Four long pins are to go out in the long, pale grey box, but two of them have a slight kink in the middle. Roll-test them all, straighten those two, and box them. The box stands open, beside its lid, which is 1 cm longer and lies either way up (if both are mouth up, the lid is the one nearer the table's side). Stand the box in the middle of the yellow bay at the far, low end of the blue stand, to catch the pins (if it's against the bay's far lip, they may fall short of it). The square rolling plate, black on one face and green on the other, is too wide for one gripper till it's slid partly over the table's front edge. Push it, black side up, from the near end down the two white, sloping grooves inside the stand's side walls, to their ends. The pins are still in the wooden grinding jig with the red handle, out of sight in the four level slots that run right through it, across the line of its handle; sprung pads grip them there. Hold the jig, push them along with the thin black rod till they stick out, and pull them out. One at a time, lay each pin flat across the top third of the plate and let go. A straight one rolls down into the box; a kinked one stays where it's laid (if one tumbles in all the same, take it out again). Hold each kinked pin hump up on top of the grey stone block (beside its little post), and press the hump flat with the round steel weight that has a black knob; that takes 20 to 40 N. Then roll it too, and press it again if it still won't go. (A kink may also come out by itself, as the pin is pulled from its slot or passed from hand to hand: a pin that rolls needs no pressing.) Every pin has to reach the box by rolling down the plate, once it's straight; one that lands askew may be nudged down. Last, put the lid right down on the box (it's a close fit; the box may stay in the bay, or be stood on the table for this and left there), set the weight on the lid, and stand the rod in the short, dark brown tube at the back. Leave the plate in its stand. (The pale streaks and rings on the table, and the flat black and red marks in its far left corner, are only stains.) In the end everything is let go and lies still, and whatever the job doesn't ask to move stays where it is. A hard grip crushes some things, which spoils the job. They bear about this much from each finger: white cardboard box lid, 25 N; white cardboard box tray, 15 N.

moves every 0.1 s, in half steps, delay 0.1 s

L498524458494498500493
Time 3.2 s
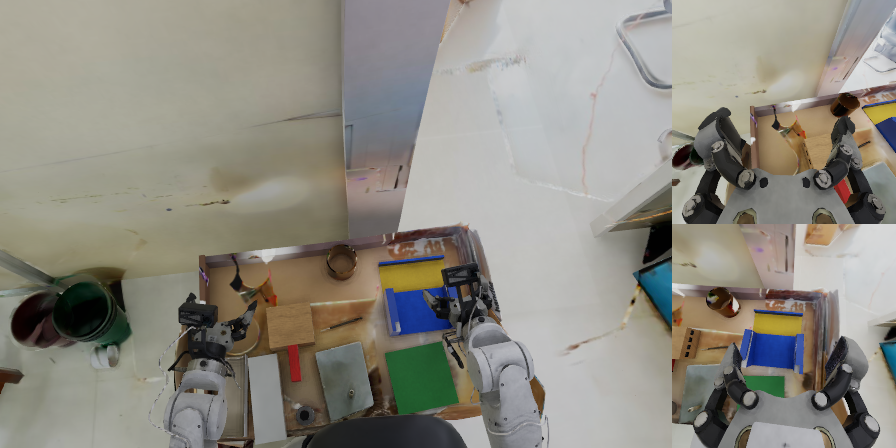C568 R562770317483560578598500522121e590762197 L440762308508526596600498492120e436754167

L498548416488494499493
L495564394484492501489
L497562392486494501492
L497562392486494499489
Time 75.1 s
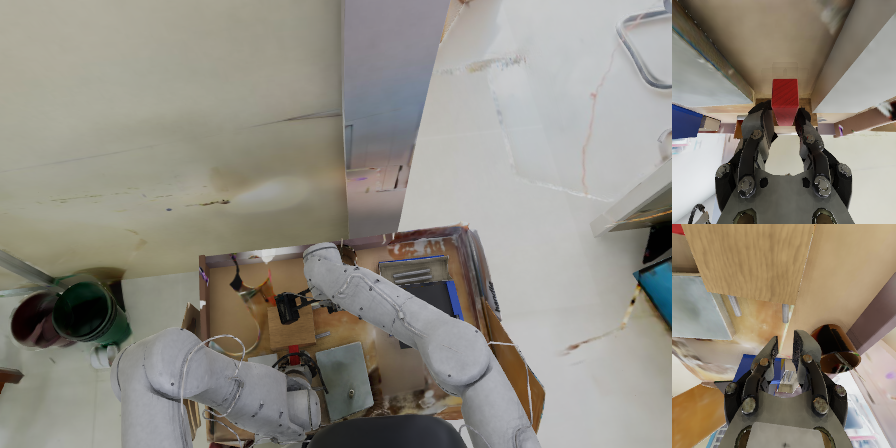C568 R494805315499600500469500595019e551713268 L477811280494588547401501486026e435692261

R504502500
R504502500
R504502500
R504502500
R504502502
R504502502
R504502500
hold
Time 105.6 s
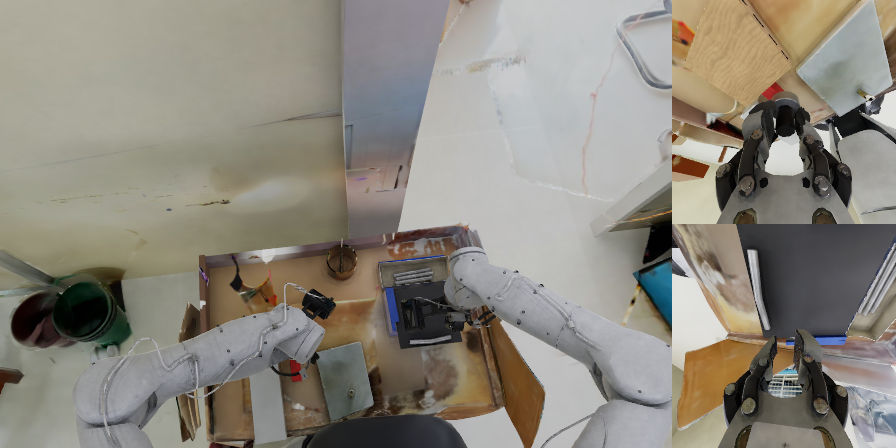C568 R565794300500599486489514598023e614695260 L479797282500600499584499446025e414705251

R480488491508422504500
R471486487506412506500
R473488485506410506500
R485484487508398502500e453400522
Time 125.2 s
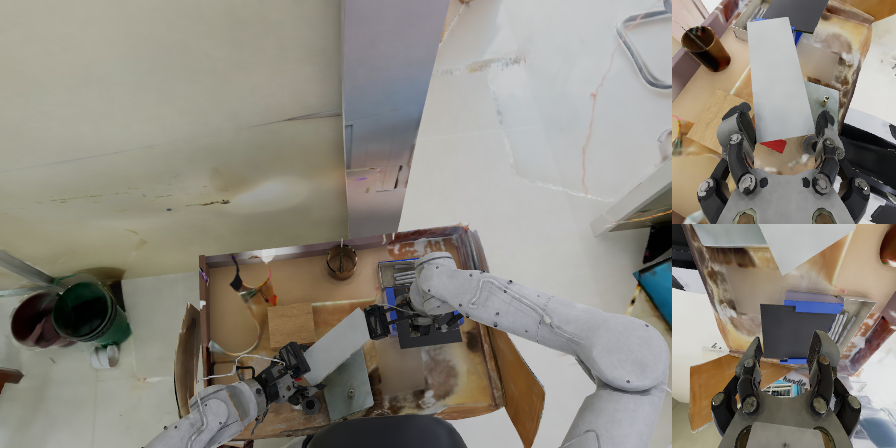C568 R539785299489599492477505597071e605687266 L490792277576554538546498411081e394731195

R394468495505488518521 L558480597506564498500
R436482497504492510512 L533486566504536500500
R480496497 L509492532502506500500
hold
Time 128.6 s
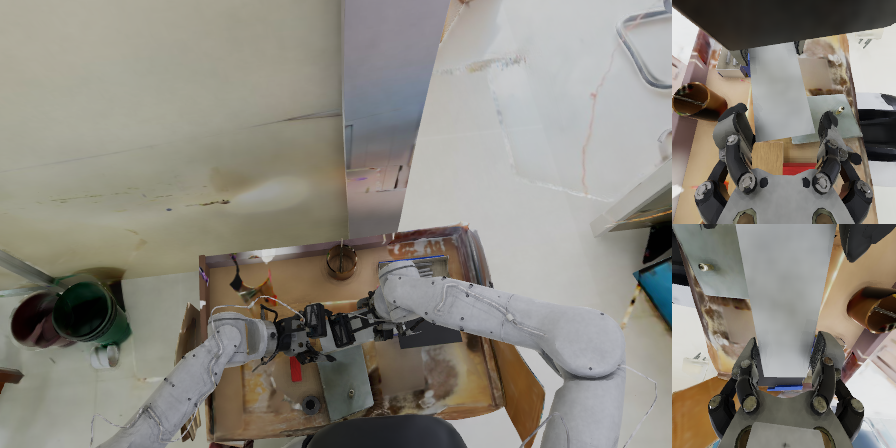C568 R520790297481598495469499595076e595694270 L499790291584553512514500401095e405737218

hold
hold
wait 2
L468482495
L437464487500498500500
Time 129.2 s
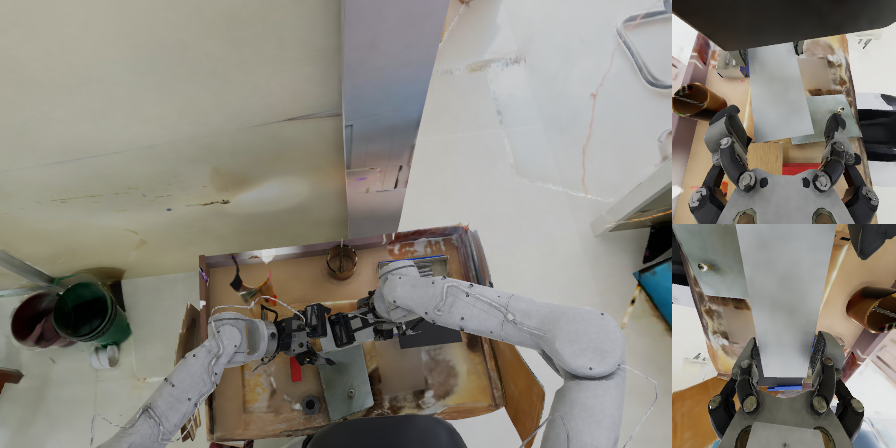C568 R520790298481598495469499595076e595694270 L499789290584553511514499401104e403736217

R527500533502506500500 L439476471500488504495
R555500567504510498500 L460496456500482506495e446460446
R574500587506514496500 L476516421496472506494e447460424
R572500585504514496500 L476528403494462508494
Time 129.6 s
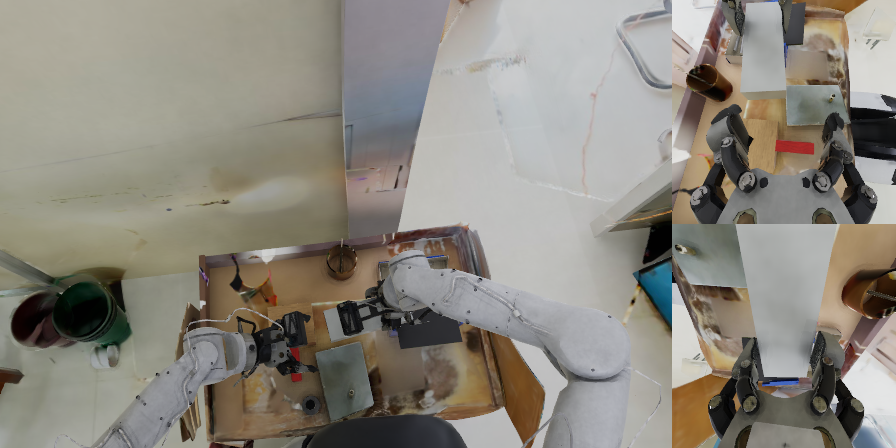C568 R526790306481598497473498596076e597694269 L488786285581555522526501403100e394728207

R572500583504514496500 L481534385492462510494
R572502583504514494500 L481532387492462510494
R572504581504514494500 L483534389492462508494
R572504581504514496500 L485538389492462506494
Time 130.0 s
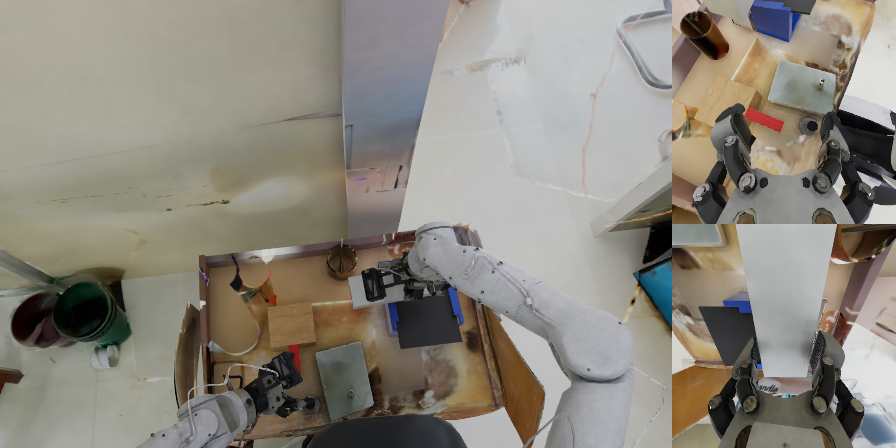C568 R540789323484599501481496598076e598694269 L482792266567561543554501416092e386720191

R563510567502512498500 L498558410492474504494
R556516553502510496500 L509578428494486502494
R545536526 L506552464496494502494
R540552510 L501520482496498500494
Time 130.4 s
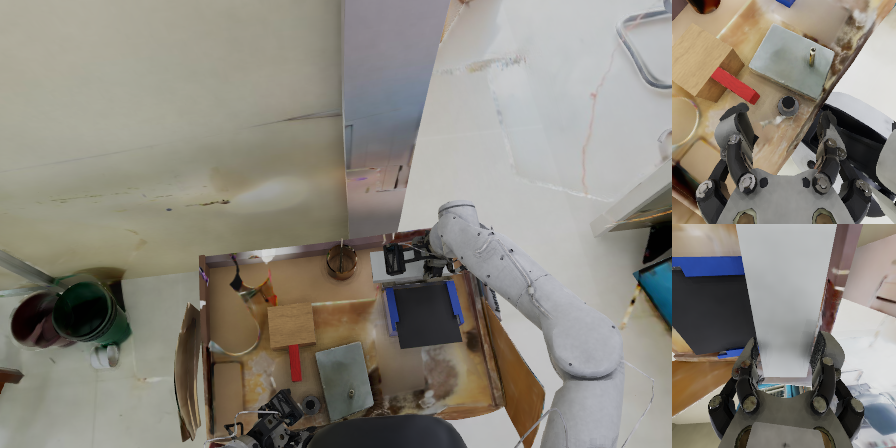C568 R553792336486599505488494599076e596697270 L481803251557564551567500426084e387720183

R526558497 L500500500500500500494
R512554497 L500502500500500500494
R500534496 L498502500500500500494
R502514496 L498500500500500500494
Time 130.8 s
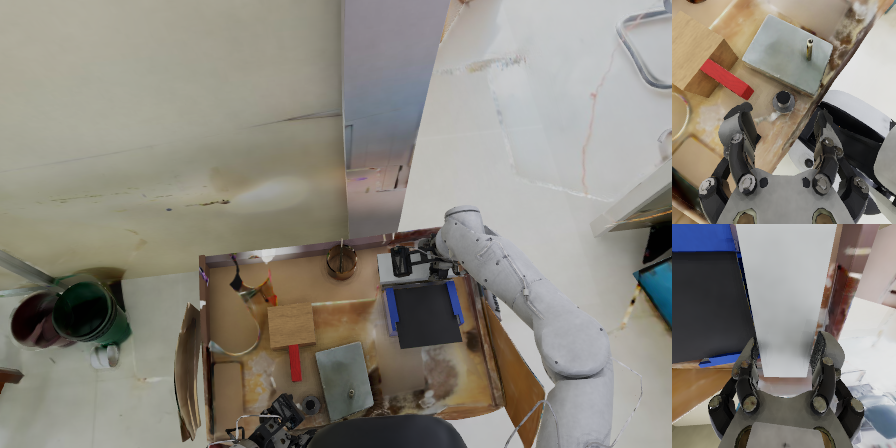C568 R557801337486599505489494599076e594703270 L481804250557564551567499426076e387721183

L500500500500500500494
L500500500500500500494
L500500500500500500494
L500500500500500500494
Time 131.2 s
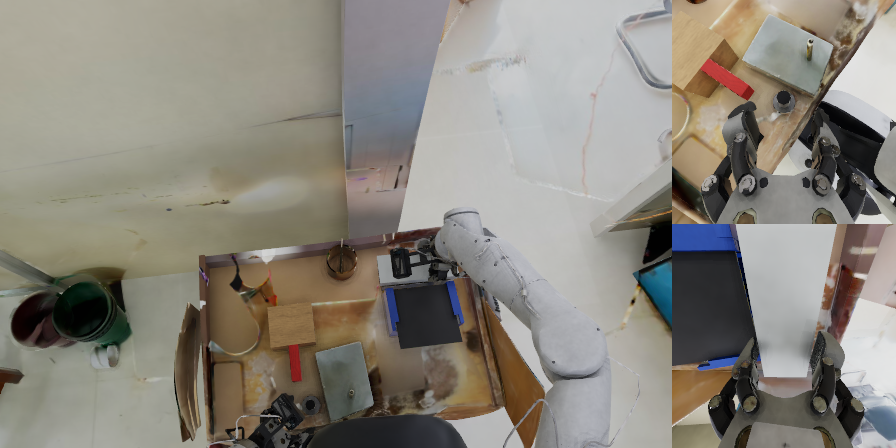C568 R557802336487599504489494599076e594703270 L481805250557564551567499426069e387721183

L500500500500500500494
L500500500500500500494
L500500500500500500494
L500500500500500500494
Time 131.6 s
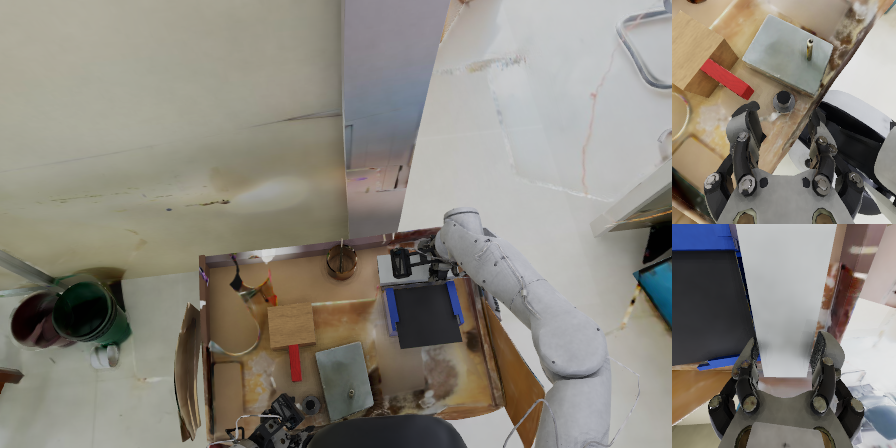C568 R557802337487599505489494599076e594703270 L481805250557564551567499426061e387721183

L500500500500500500494
L500500500500500500494
L500500500500500500494
L500500500500500500494
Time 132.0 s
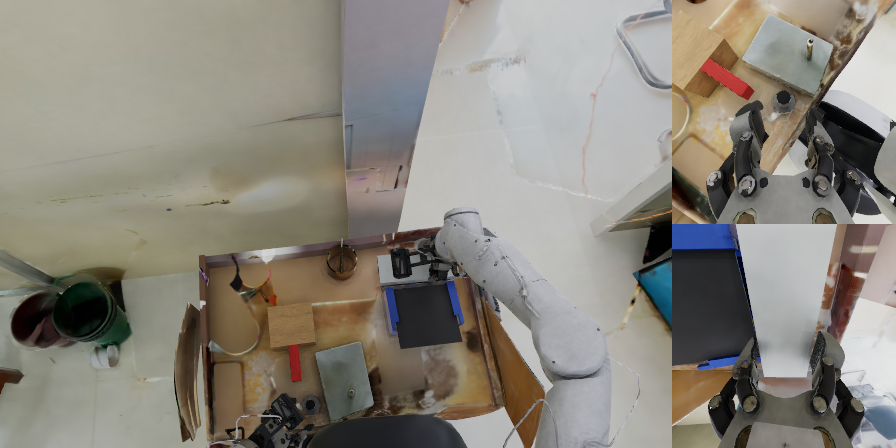C568 R557802337487599505489494599076e594703270 L481805250557564551567499426053e387721183

L500500500500500500494
hold
hold
hold
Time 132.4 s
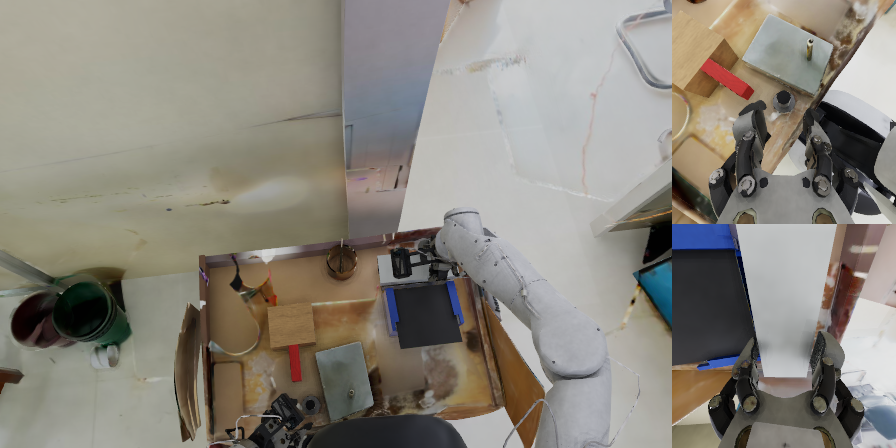C568 R557802337487599505489494599076e594703270 L481805250557564551567499426047e388722183

hold
R496508494500498498500 L515526517
R493516488500496496500 L532552535
R495516488 L528544535
R496512494 L519526523
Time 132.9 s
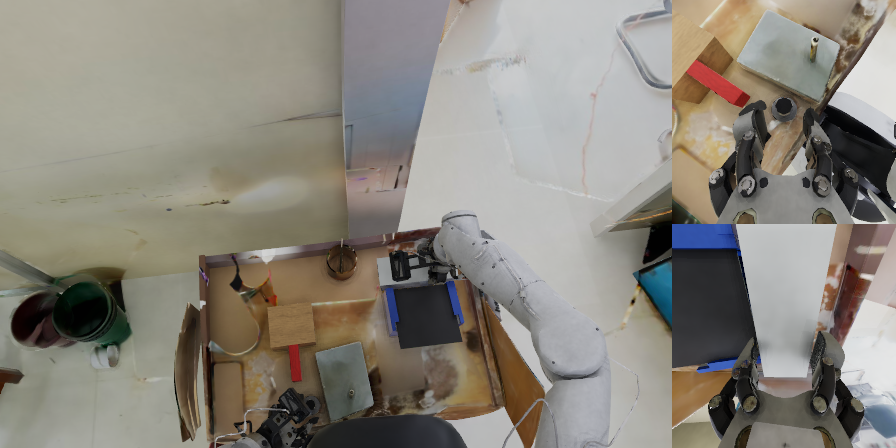C568 R557804335488599505488494599076e594704270 L485811254557564551567499426047e391728183

R496508498 L510510510
R496508498e486492505 L504502504
R498506500e484488507
R502502504
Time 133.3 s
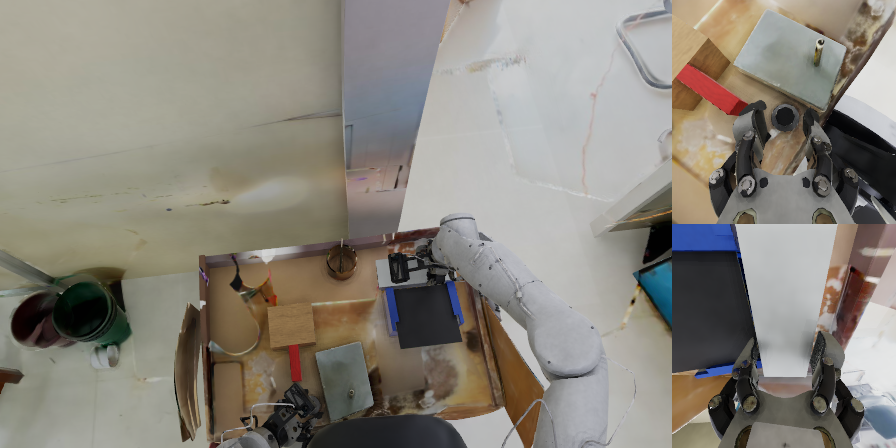C568 R556805335488599505488494599076e593704270 L486813256557564551567499426047e394732185

R504500506
R502498508
R502500506
R500500502498500500500
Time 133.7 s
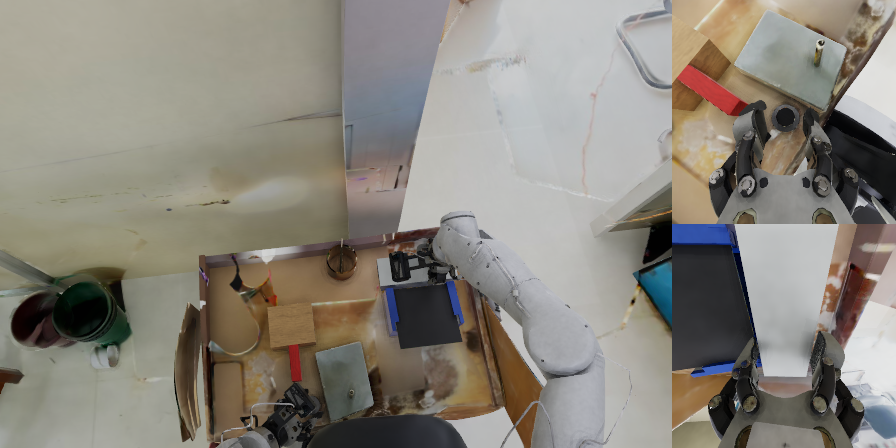C568 R557806336488599505487494599076e591703271 L486813256557564551567499426047e394732185

R500502502e480494507
R500504502496500500500e476494507
R504502504496498498500
R502504504496500498500
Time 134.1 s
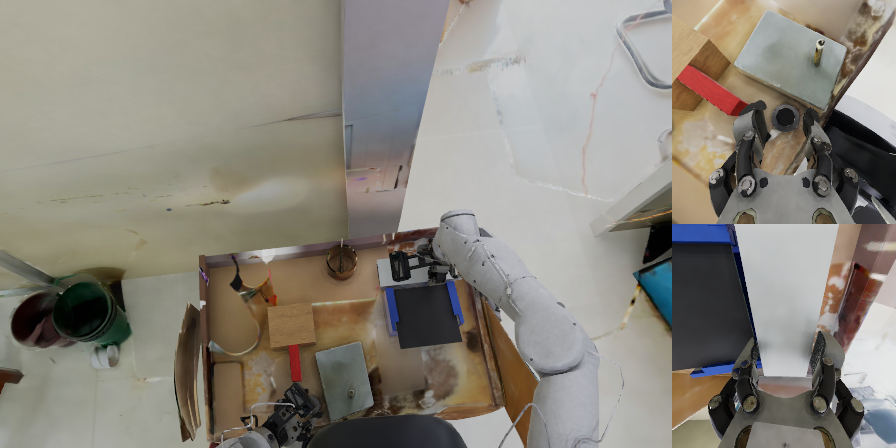C568 R557806336488599502487497599076e588703271 L486813256557564551567500426047e394732185

R498506498494500500500
R494504496494498502500
R496502498
R498502496e492488504
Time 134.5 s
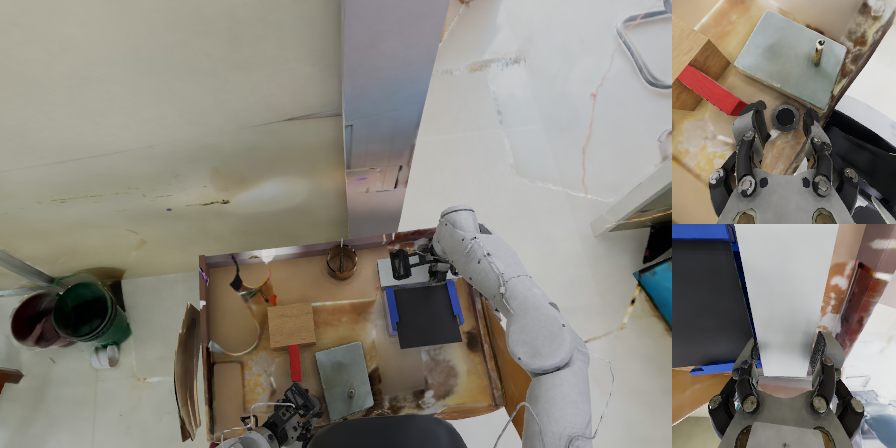C568 R557807336488599498487500599076e585705272 L486813256557564551567500426047e394732185

R498500496e494486504
hold
hold
R496498500
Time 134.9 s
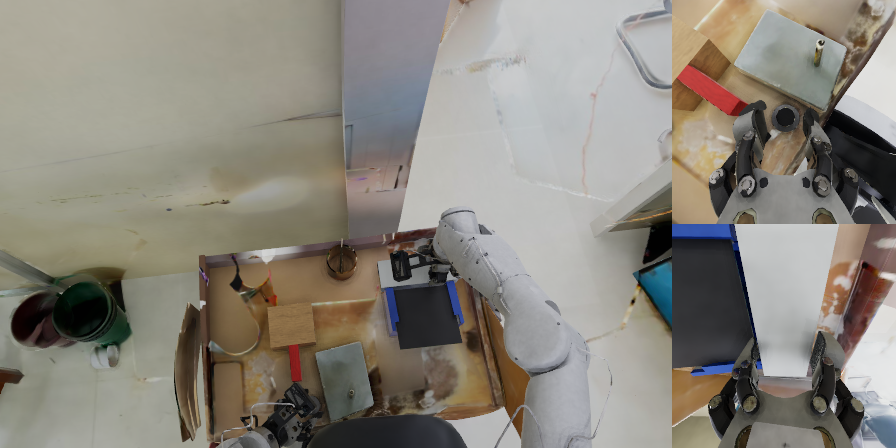C568 R558808335488599498487500599076e584704272 L486813256557564551567500426047e394732185

R496498500
hold
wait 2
R498498502500500500514 L500500500500500500460
R500498502500500500505 L500500500500500500460
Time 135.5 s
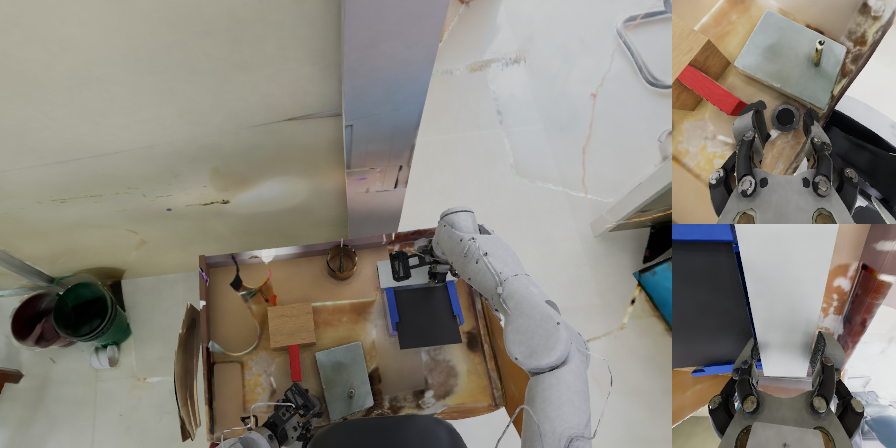C568 R557808335488599498486500599078e584704272 L486813256557564551567500426040e394732185

L500500500500500500467
L500500500500500500475
L500500500500500500475
L500500500500500500475
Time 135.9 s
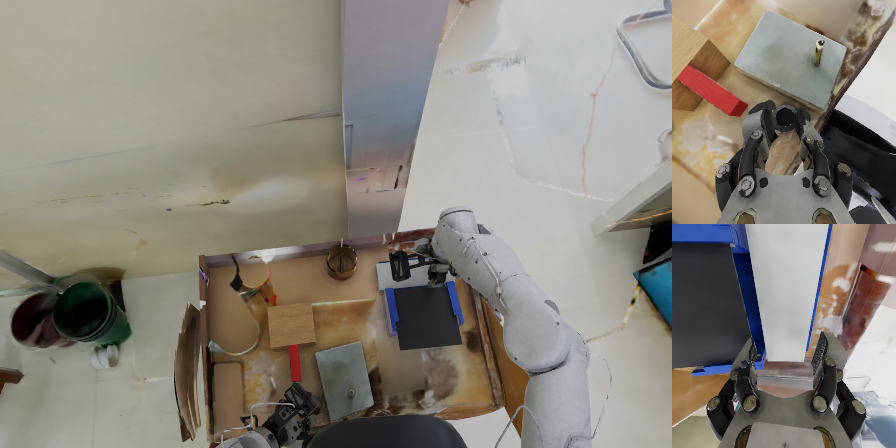C568 R557807335488599498486500599081e585702272 L486813256557564551567500426025e393731185

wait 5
R506458498 L502454504
R510416496 L504408510
R515418483502500500488 L517388531
R514446461502498500488 L522398543
R518470417500498500472 L531430569504498498490
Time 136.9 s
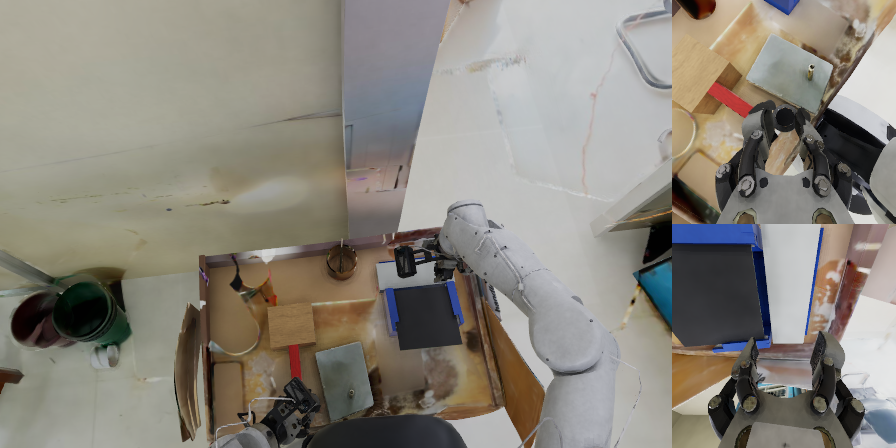C568 R559795333488599499487500599074e593692270 L487799258556566550567499426025e391728187

R519474395500500500478 L542456594
R517478379498500502468 L549472608504496496490
R513482380498500504478 L547480614504494498490e566568557
R509494378498500508473 L549482614504496498490e571560563
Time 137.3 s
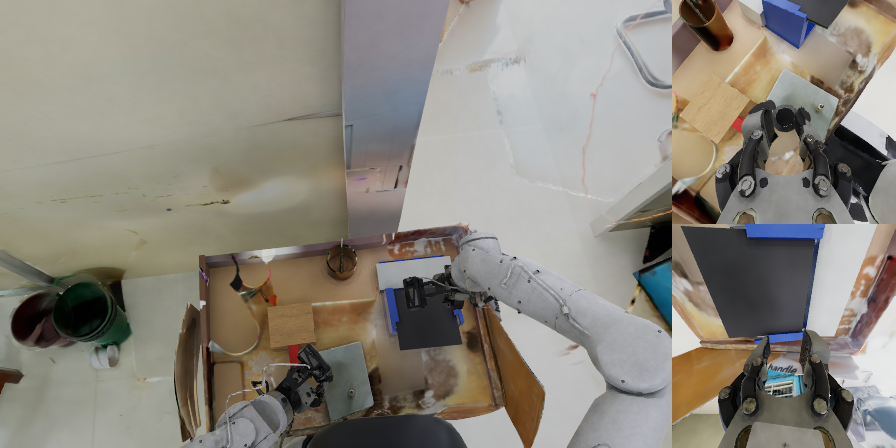C568 R563791312488599499487500599037e609682262 L495793275555566551568499427025e398736196

R503504380498500510483 L553482612504496498490
R499512382498500510482 L555484609
R495516386498500510489 L561484605504496498490
R492526420498502508489e542534460 L568486599
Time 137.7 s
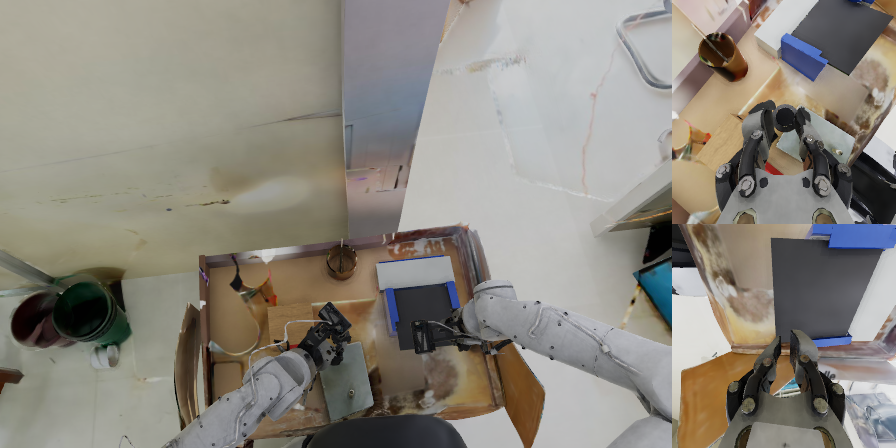C568 R564792289482598498487499599008e623682251 L505791296554566553570499429025e413746210

R490534456498502504495e519536485 L572488595502496498490
R485552483 L578488590
R482566495 L582490586
R490544498 L586490580502498498490
